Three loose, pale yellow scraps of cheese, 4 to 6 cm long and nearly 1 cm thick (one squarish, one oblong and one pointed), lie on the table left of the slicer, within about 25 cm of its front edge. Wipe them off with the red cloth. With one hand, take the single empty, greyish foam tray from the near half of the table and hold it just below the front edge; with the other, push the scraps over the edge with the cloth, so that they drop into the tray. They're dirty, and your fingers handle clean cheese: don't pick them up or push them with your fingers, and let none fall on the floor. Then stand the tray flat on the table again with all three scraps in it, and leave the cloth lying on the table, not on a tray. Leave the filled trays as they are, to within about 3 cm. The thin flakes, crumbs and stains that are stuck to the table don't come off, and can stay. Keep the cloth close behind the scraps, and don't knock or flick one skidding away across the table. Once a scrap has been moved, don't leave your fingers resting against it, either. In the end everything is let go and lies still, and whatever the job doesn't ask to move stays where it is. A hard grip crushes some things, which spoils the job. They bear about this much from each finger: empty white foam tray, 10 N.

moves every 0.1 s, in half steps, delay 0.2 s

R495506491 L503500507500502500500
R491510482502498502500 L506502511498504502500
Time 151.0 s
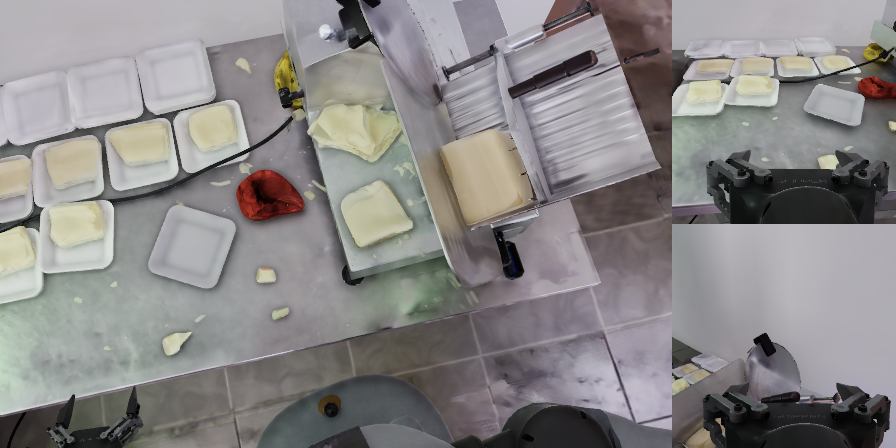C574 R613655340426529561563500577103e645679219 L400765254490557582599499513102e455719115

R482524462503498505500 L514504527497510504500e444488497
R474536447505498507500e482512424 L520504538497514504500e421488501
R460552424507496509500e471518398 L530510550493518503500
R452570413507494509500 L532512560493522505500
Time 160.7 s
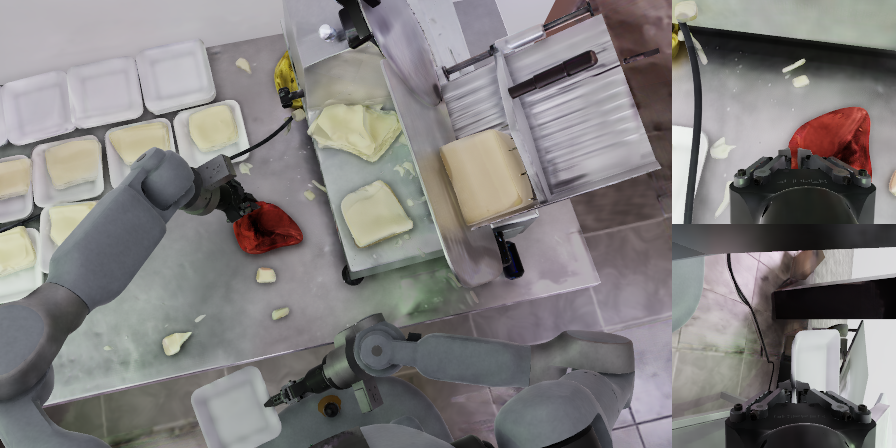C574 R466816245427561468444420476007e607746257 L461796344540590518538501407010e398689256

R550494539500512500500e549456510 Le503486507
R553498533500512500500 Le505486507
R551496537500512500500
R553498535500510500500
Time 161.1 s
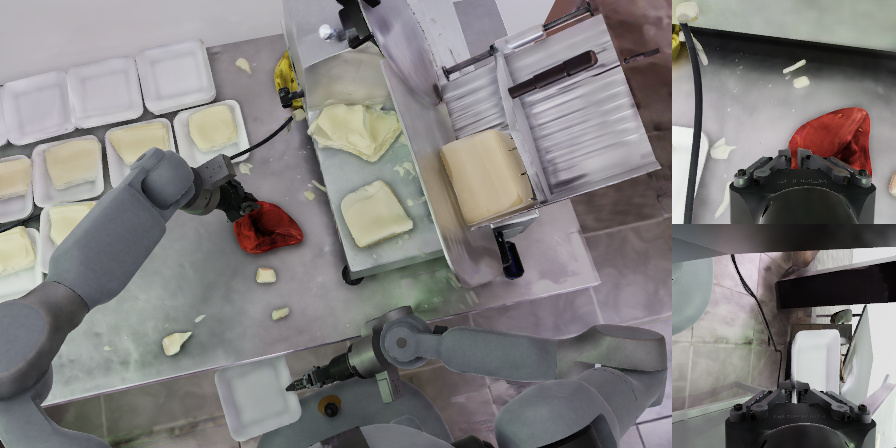C574 R475815252425560473443420481007e615739258 L461796344540590518538501408010e399688256

R549494537500512500500
R542498529500510498500
R533496522500506500500
R520496514
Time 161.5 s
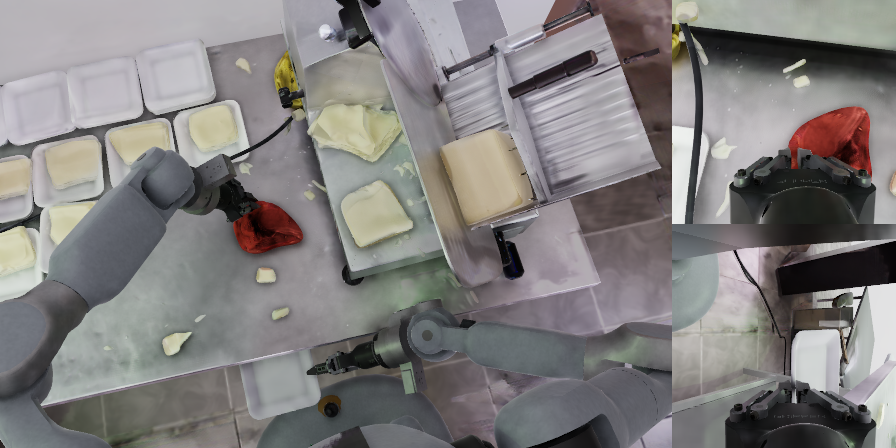C574 R486815260423561480441421486007e623732257 L461796344540590518538502407010e399688256

R513498508500504500500
R504498503
Le503490505
Le503490505
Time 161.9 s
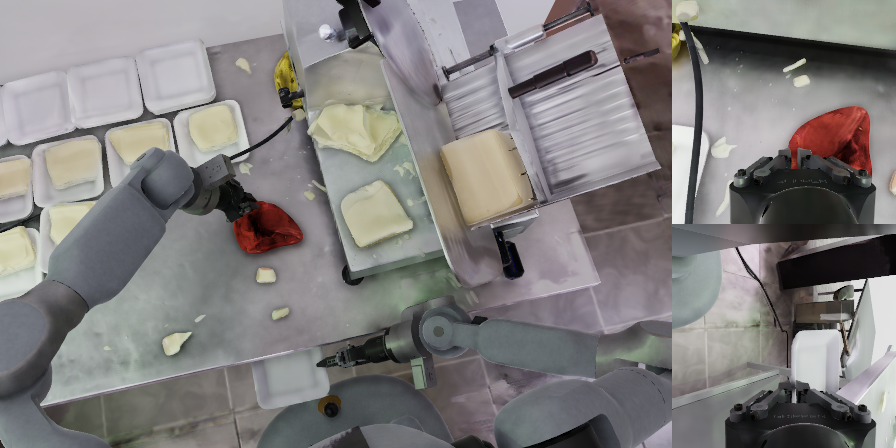C574 R490815263423561482440421488007e626728257 L461796344540590518538502408010e399687256

hold
hold
hold
hold
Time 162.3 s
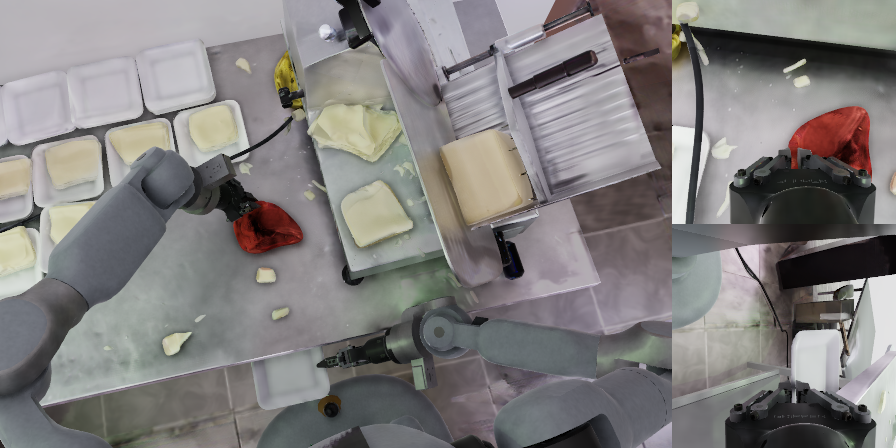C574 R490815263422561482441420488007e626728257 L461796345540590518538502407010e399686257

L501500492500508500491
L504498487500514500491
L509500473500524500491
L511500461500532500491
L504500454500522500491
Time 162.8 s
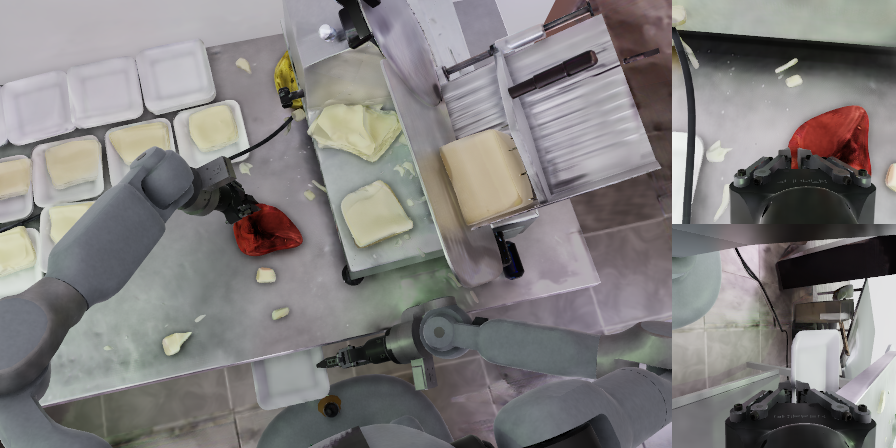C574 R490815263422561482441420488007e626728257 L462796341542590514528502404010e399685257

L498498451500510500491
L491500446
L491500446
L493500444
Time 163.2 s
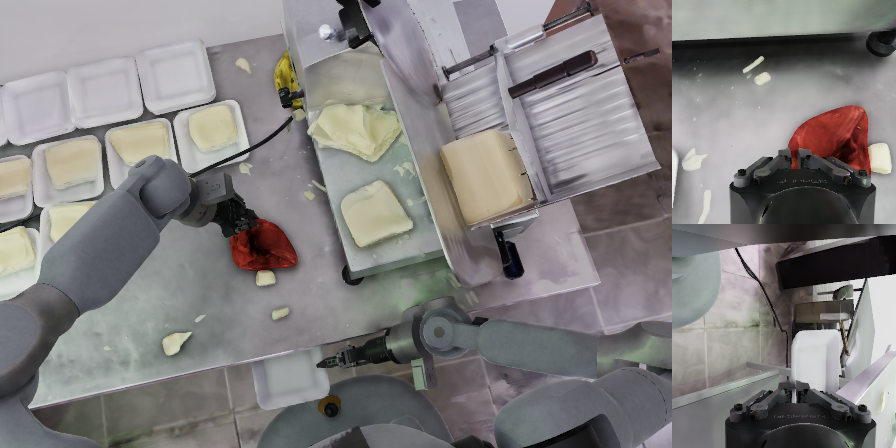C574 R490815263422561482441420488007e626728257 L461796332543590510518502402010e395683253

L493500444498500500491e464504459
L495500446498492500491e461508453
L499500447498484500491
L503498458498488498491
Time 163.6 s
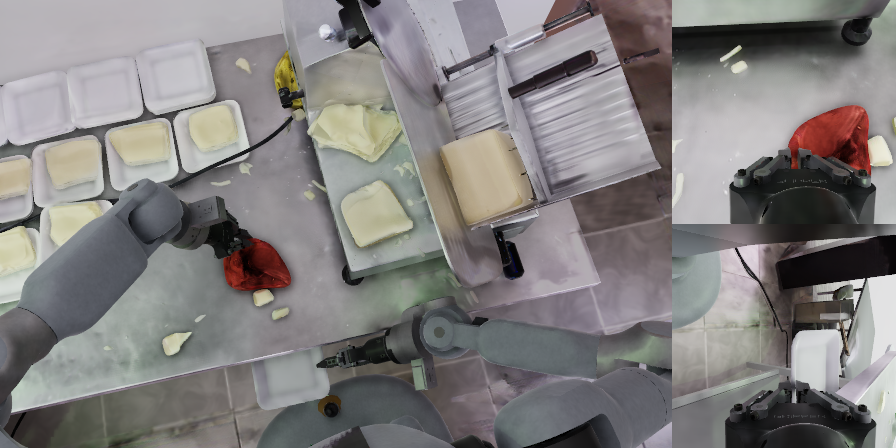C574 R490815263422561482441420488007e626728257 L459796323542590510520502402010e389682247

L507498469500494498491
L504500487
L506500491
L503500496
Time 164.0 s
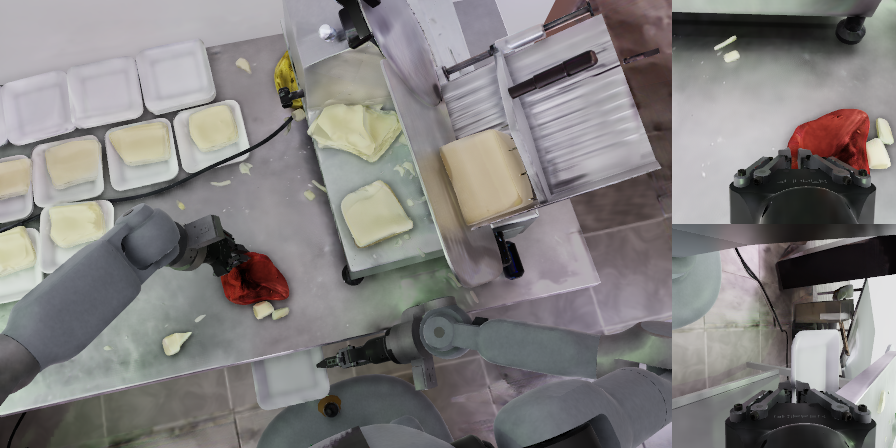C574 R490815263422561482441420488007e626728257 L458796317541590514528502404010e384683240

hold
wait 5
L501500494
L502500488
L507500473
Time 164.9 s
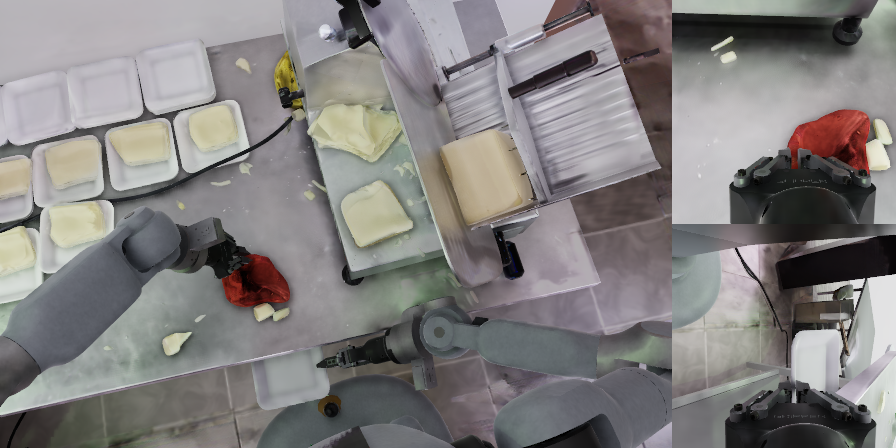C574 R490815263422561482441420488007e626728257 L459796316542590514528502404009e384683239

L511500459
L513500449
L515500448
L515500448
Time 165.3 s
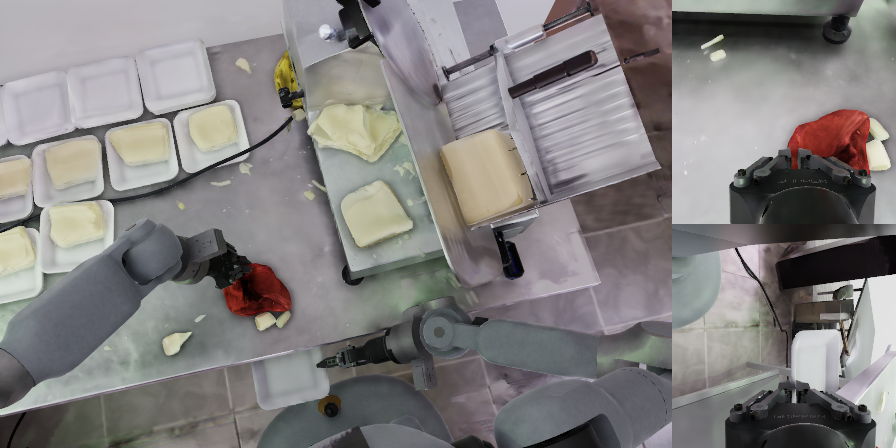C574 R490815263422561482441420488007e626728257 L460796310542590514528502404009e382683236

L515500446
L514500443
L516500444
L515500448e491488482
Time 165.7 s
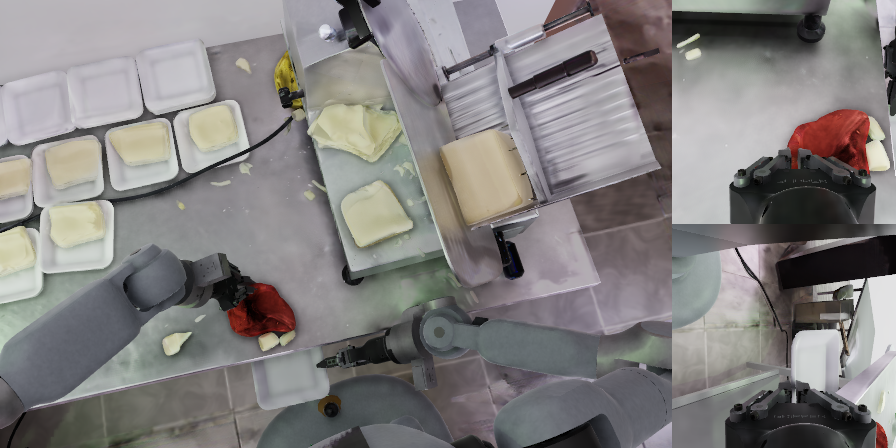C574 R490815263422561482441420488007e626728257 L462796300541590514528502404009e379682230

L515500448e492486485
L511498461
L509500473
L490500498
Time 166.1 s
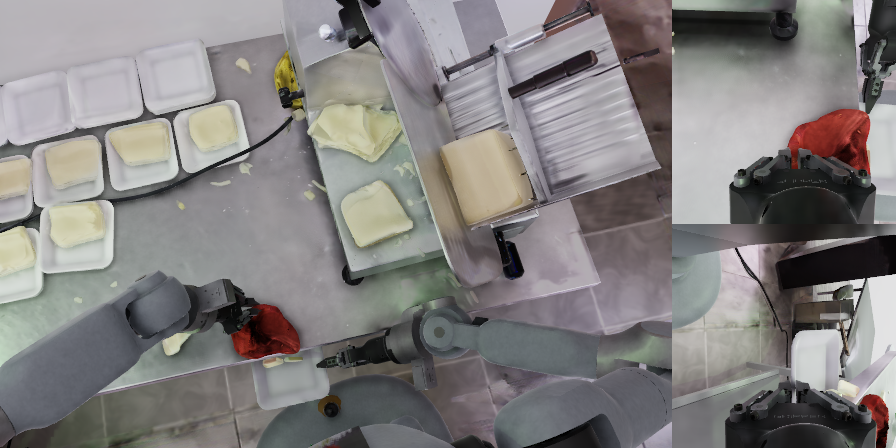C574 R490815263422561482441420488007e626728257 L464796290542590514528502404009e376681226

L475500514
R494500499 L442500543e501480506
R486500498 L419500561e503482507
R465500492500498500500 L402502575
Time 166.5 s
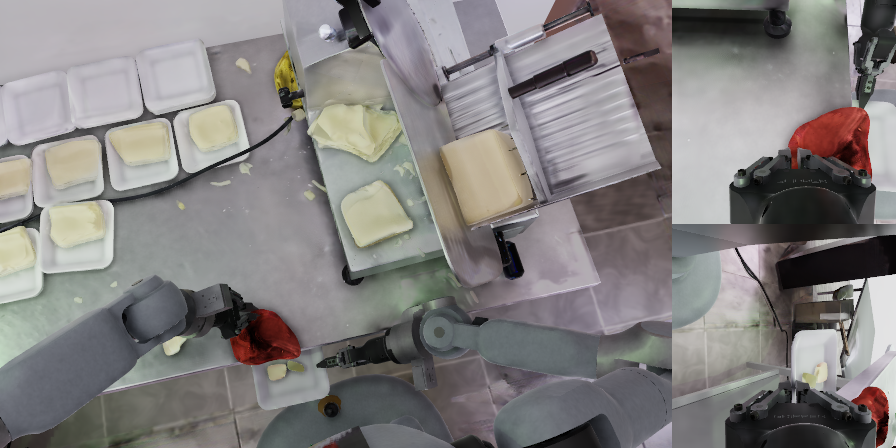C574 R489815263422561482441420488007e625729257 L461796291543589513527501404009e376680225

R451500488 L402502575
R438500483500496500500 L397500568
R436502483500494500500 L393502557
R432500482 L388502536e494514487
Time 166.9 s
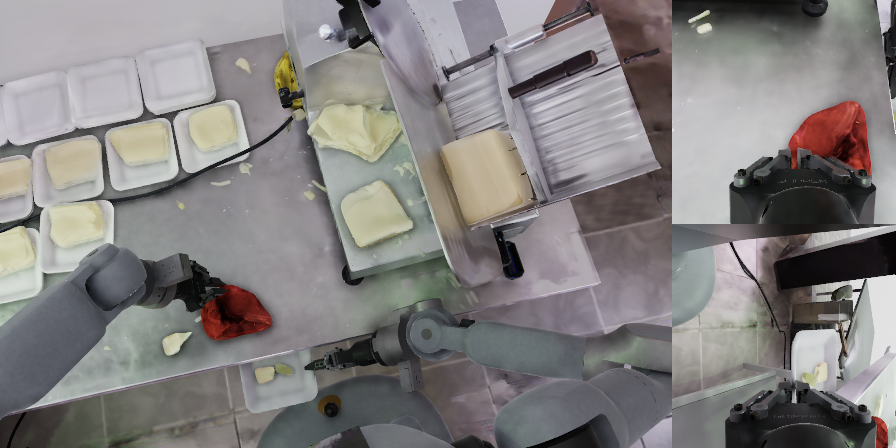C574 R481815261423561481440421487007e620735257 L442796304543589513527501404009e376678225

R434502483500496500500e447550489 L385500519e490518476
R432502482e443550488 L398502505
R429500486500498500500 L411502501
R432502484502496500500 L440500498
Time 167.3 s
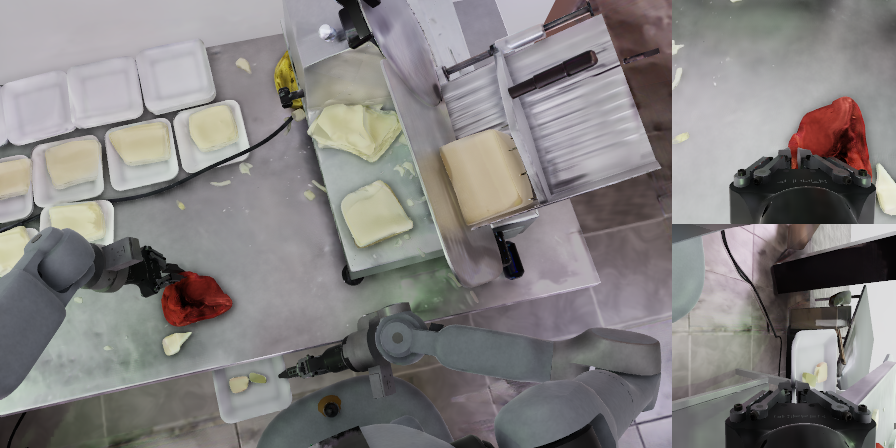C574 R469814257423561479441420485007e611743256 L424796308542590513527501404009e375679223

R432502482 L458502497
R436504483500496500500 L482500499
R438502483 L490500500
R449502487500496500500 L496500499
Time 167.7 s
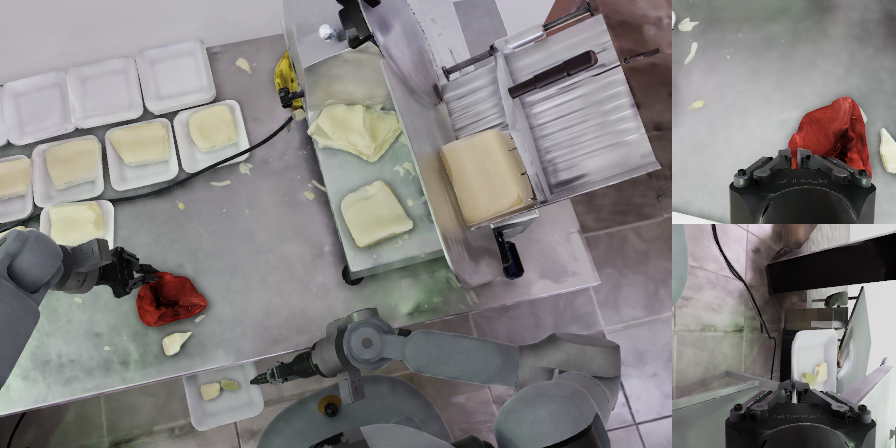C574 R453814254423560477442420484007e598752256 L413796307542590514528502404009e375679221

R457504489
R474506496
R483504495
R494504499
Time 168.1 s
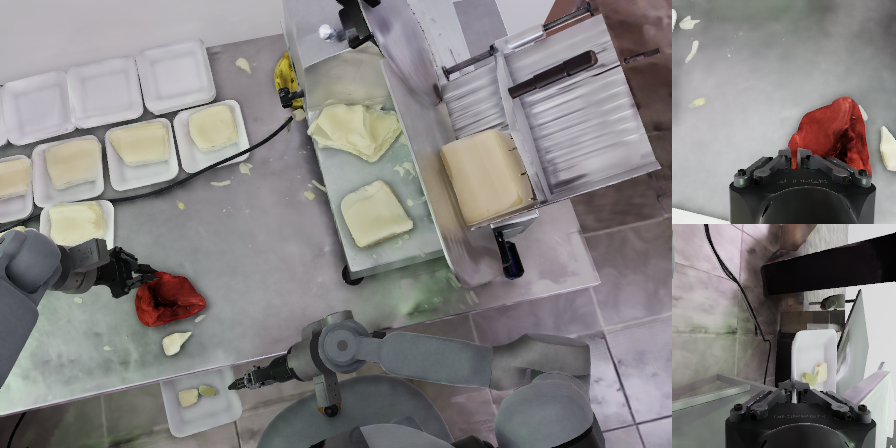C574 R445814252424560476443420483007e591756256 L413796307542590514528502404009e375679221

R498504500
R500504500
R500504500
hold
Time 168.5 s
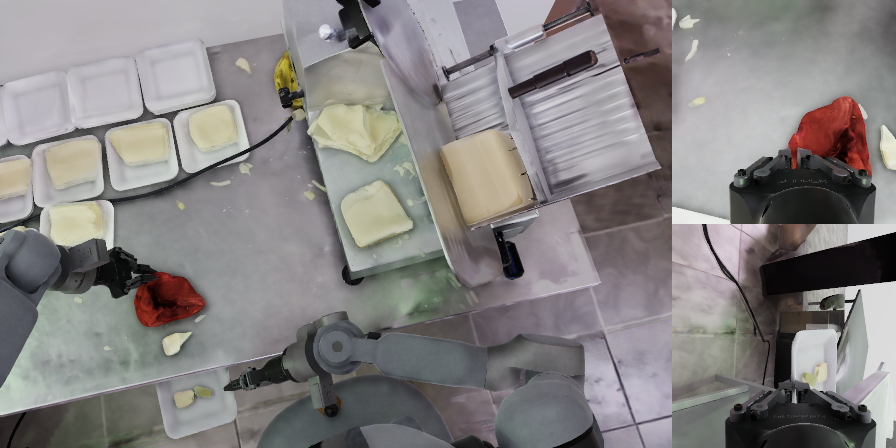C574 R443814252424560476442420483007e589756256 L412796307542590514528502404009e375679221

R500504498
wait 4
L501500492500504500491
L501500484500506500491
L506500463498510500491
L511500447498512500491
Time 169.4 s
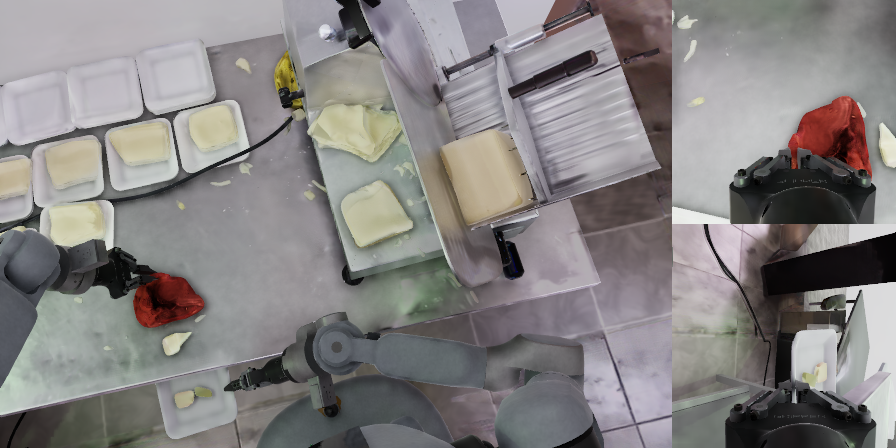C574 R443815251424560476442420483007e589756256 L412796307542590513526502403009e374679220

L516500440500508498491
L521500439
L523500437
L525500437e490508441
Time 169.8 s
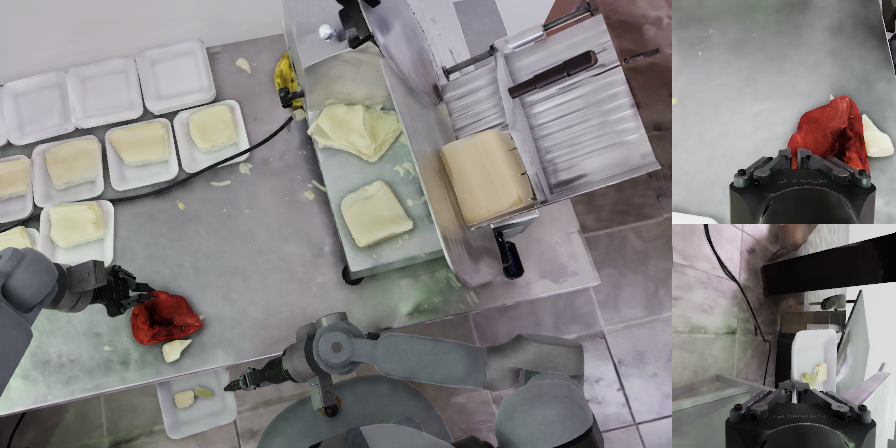C574 R443815251424560476442420483007e589756256 L413796295542590511521502402009e372678212

L522500439e490512439
L525498437
L522498453
L517498468
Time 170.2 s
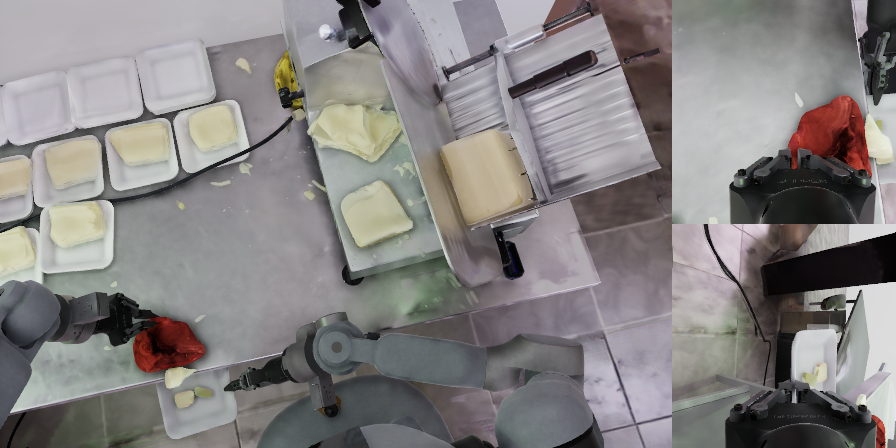C574 R443815251424560476442420483007e589756256 L415796284542590511521502402009e370679202

L507498497
L497500516
L485500538
L477500553
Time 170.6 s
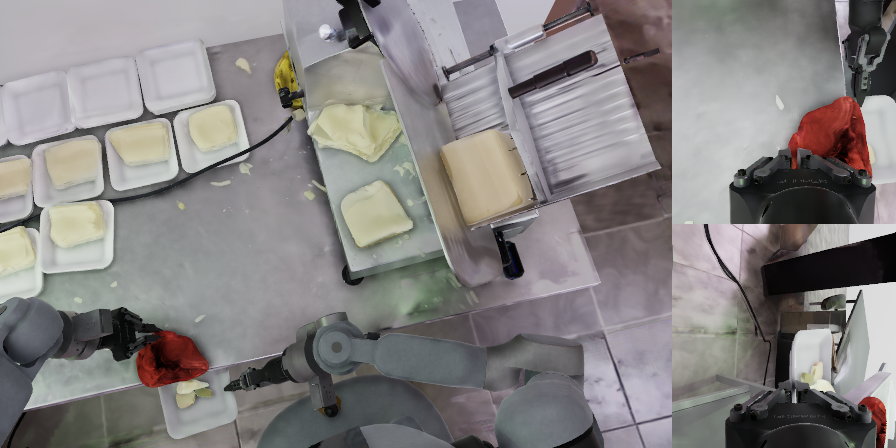C574 R443815251424560476442420483006e589756256 L417796280543590510520502402009e370678198

L478500545
L483500530e503514519
L494502513e501514506
L501502508
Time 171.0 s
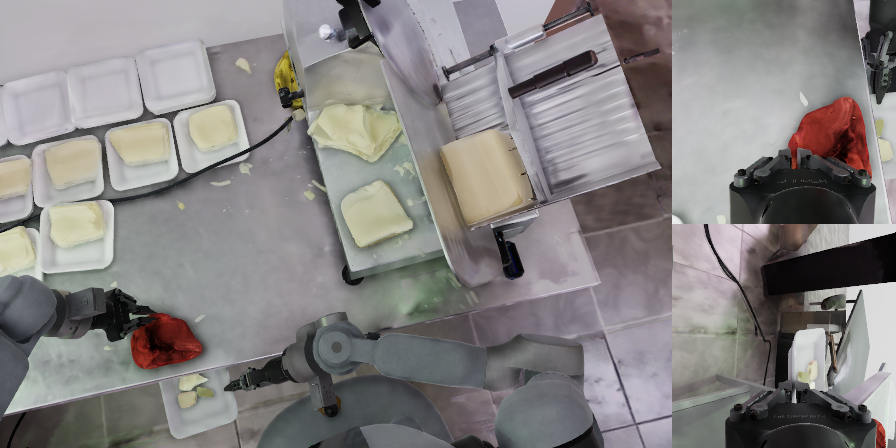C574 R443815251424560476442420483006e589756256 L413796287543590510520502402009e370679204

L502500500
L502500500
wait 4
R506500499500498500500 L491500507500498500491
R513500496 L478502510500496500491
R532500493500494502500 L449502524500490500491
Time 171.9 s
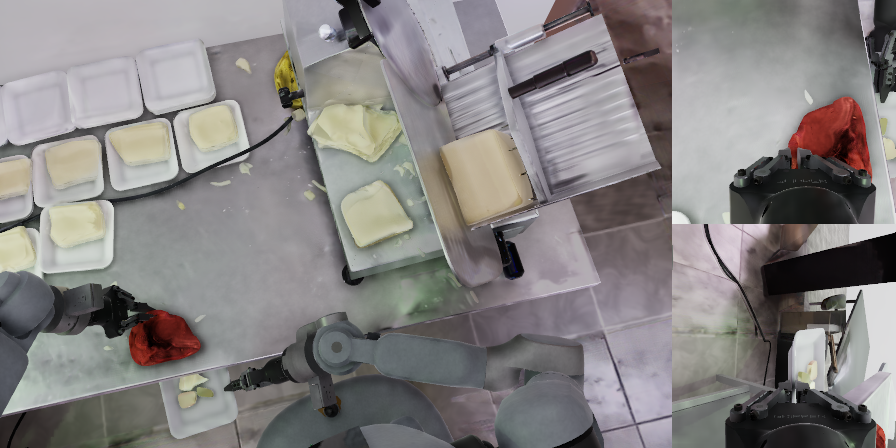C574 R443815251424560476442420483006e589756256 L413796289543590510520502402009e371681205

R545500487497492504500 L427502534500484500491
R557504485497490504500 L421502537500484502491
R558502481499490504500 L430504531500486502491
R560502484499492504500e551466521 L452502522500490500491
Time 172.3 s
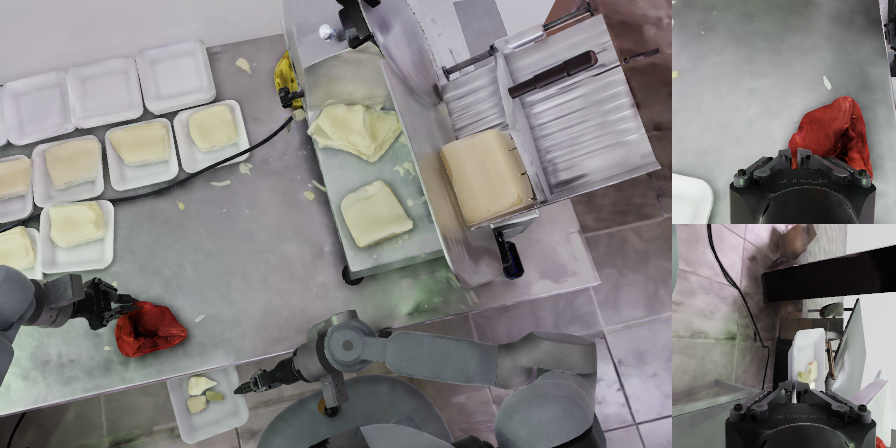C574 R450814249424558472445419481006e594753257 L403796294542590513527501404009e371681206

R560500480497490504500e549462524 L467502513500494500491e502512502
R562504484497490504500 L485502508500498500540e500512498
R559502486499490504500 L495500503500498500540
R545484487500492502500 L498500500500500500533
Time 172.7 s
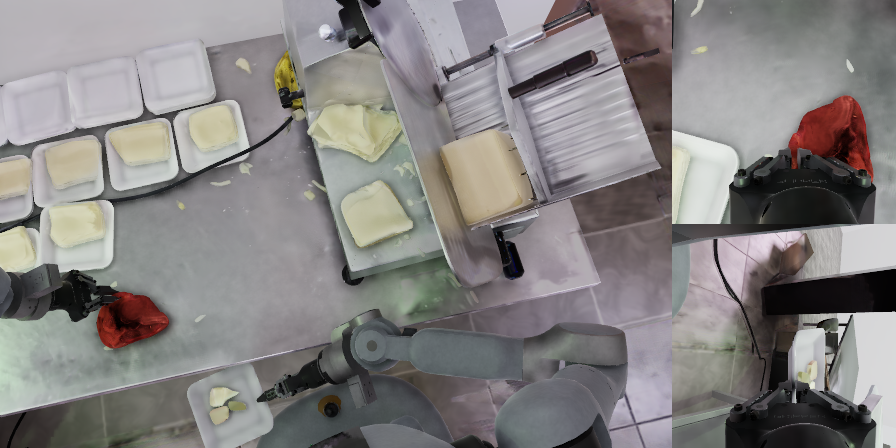C574 R461815246424555466449417479006e604747260 L394797298541590515533501406013e371683208

R528460489 L500500500500500500514
R507430493e522470524 L498494500
R498414498e518472527 L496488499
R492406499 L494470499
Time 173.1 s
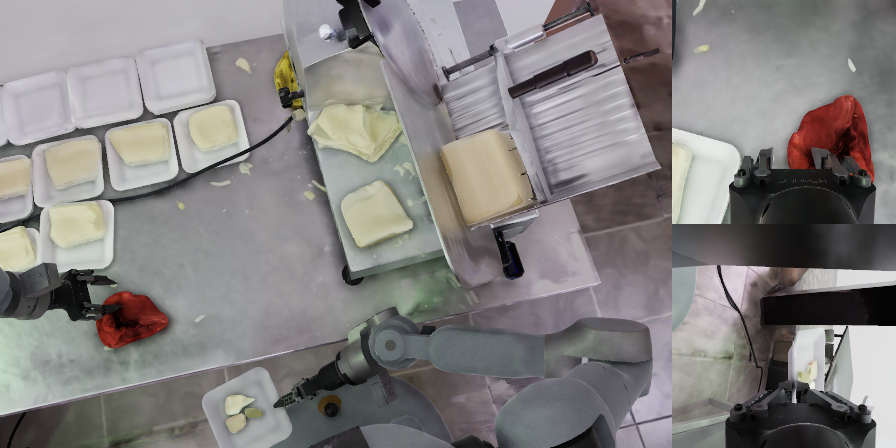C574 R469810243425554462451416477006e610742262 L394797298541590515533501406048e371683208

R490406498 L490458496
R489428527502510502500 L485440495
R489450551502520502500 L479428492
R496480574500530500500 L474422496
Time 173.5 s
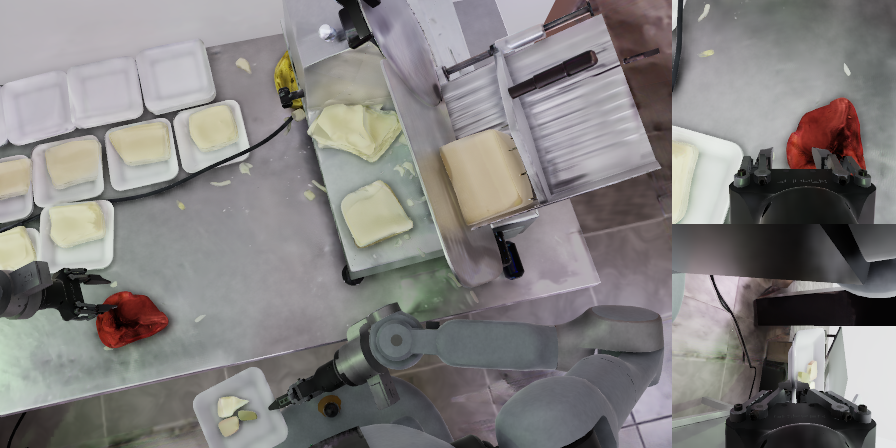C574 R467793244424554463451416478006e613738265 L392790297541590515533501406049e371681206

R493494590500536502500 L473424493
R496504595500538500500 L479446494e498494475
R496506595500540500500 L486466498e499500484
R496506595500540500500e498518465 L496486497
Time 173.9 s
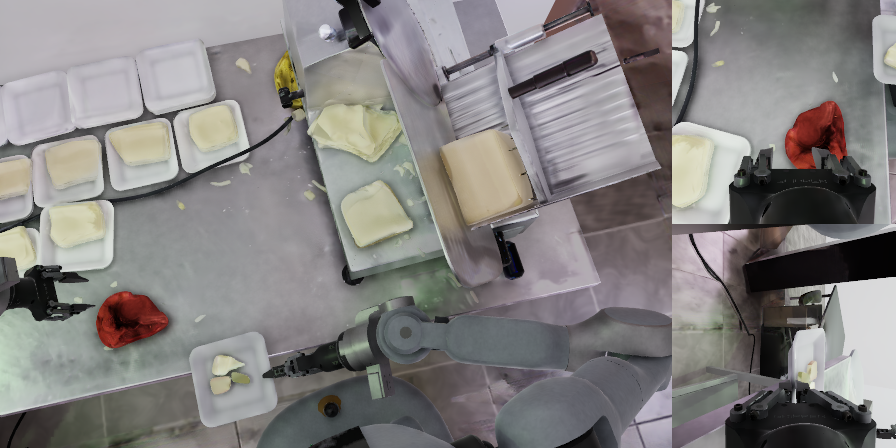C574 R465789262417553485448415491006e616737262 L386774295541590516533501406049e370677200

R494504594500538500500e490526462 L498494500
R493504592500538500500
R493506588500536500500
R495514556500524500500
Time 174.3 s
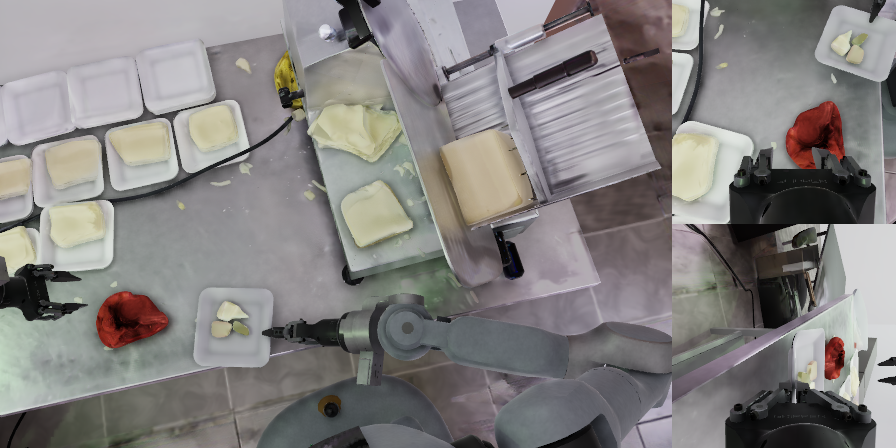C574 R464790279416553506447415505006e615740258 L386772295541590516533501406049e370677199

R498524534500514500500
R500530514
R501530506
R502522500
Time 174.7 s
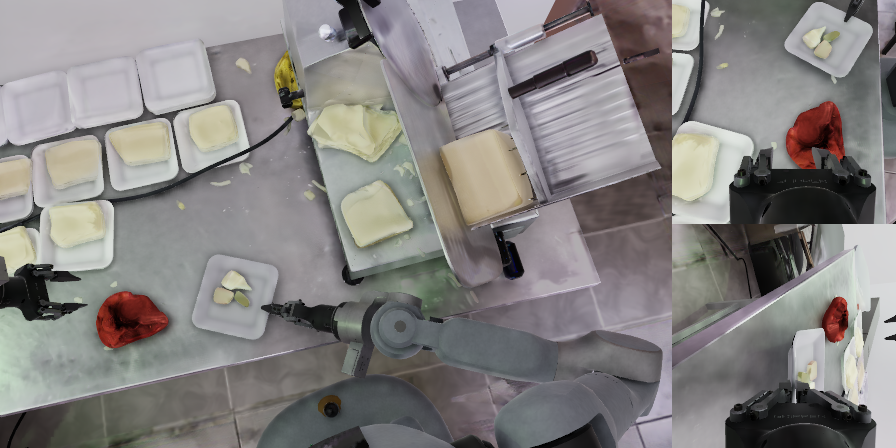C574 R463793290417553519448415513006e612743255 L386772295541590516533501406049e370677199

R502516498 Le500486502
R500510498500500500517 Le500486502
R500504498500500500517
R500502500500500500511
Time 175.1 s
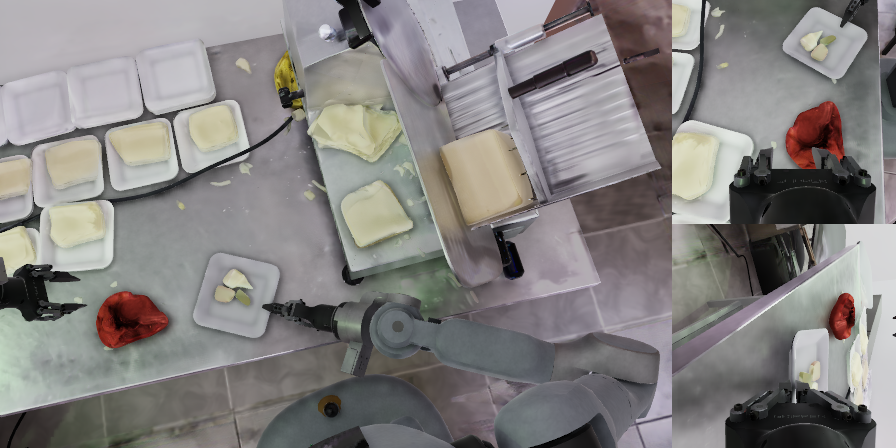C574 R463797290418553520449415513008e611744254 L386772295541590516534501406049e370676199

hold
hold
hold
hold
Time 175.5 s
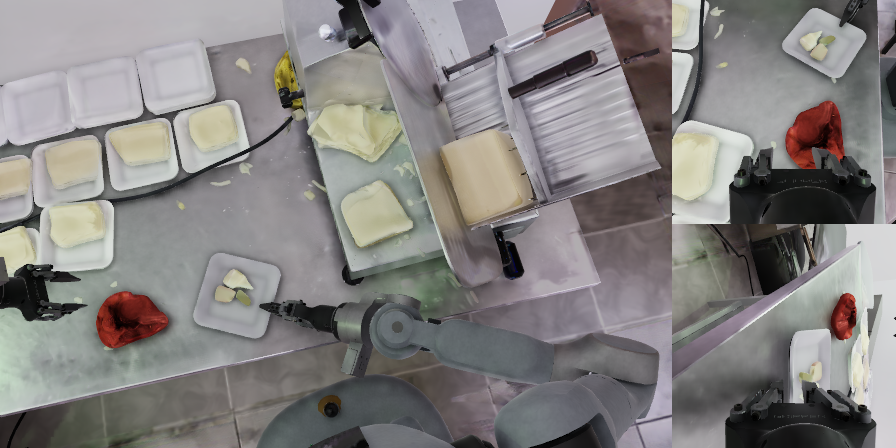C574 R463797290418553520449415513022e611744254 L386772295541590515533501406049e370676199

hold
hold
hold
hold
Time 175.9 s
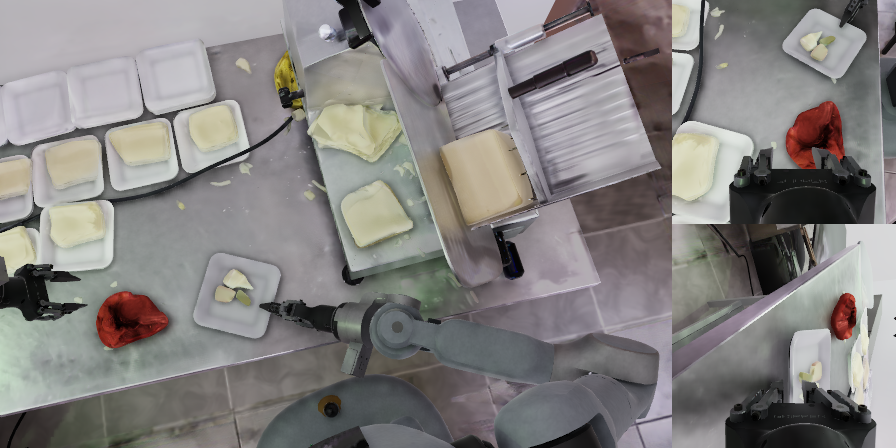C574 R463797290418553520449415513022e612744254 L386772295541590516533501406049e370675199

R509494497
R515490496
R532478493
R542466491
R548450490
R549438488
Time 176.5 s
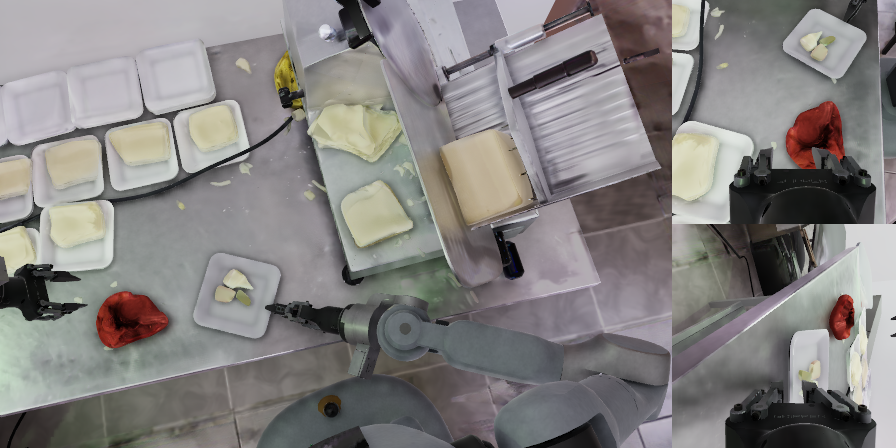C574 R467795289418553520448415513022e615741253 L386772295541590516533501406049e370675199

R536448492
R523466494
R513482496
R506494499
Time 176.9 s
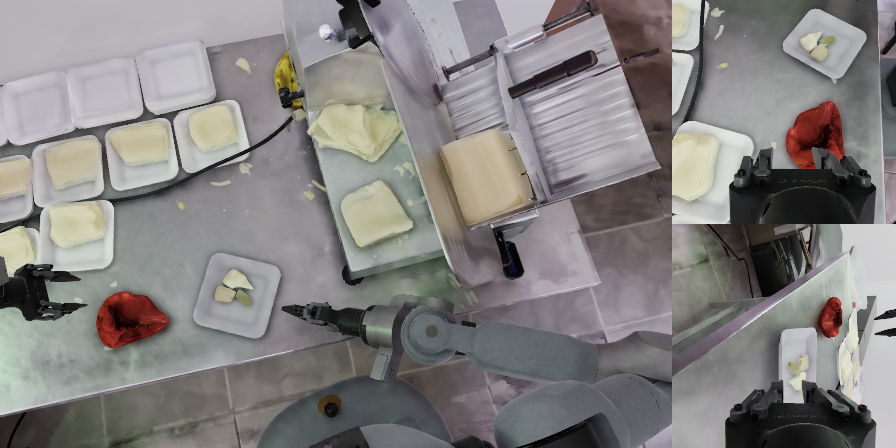C574 R475785287418553520449415513022e624732254 L386772295541590516533501406049e370675199

hold
hold
hold
hold
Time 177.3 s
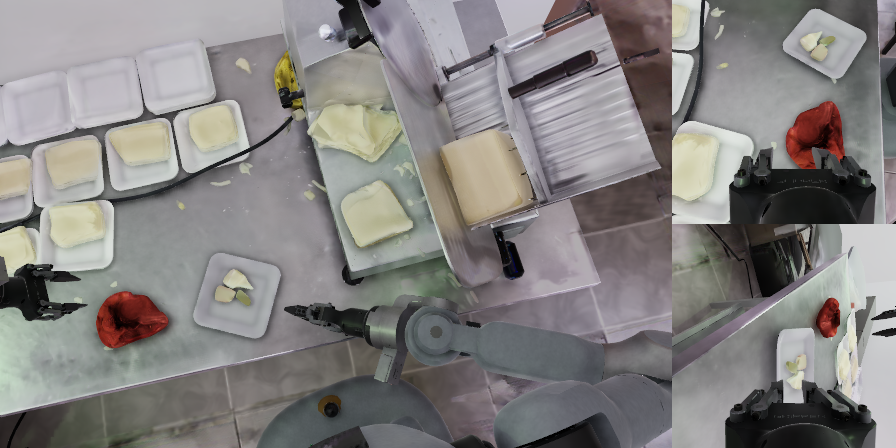C574 R476784287418553520449415513022e625730254 L386772295541590516533501406049e370675199

hold
hold
hold
hold
